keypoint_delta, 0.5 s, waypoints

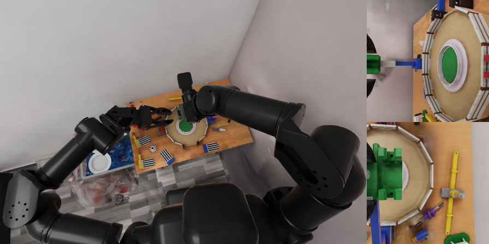R 14 709 274, -5 96 26, 98 -1 22, 44. L -69 719 259, 84 50 19, -22 0 98, 30. Camera 908, -1 95 31, 100 1 0

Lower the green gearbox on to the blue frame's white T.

R497499499543500509457501490 L500500500499500505501500496
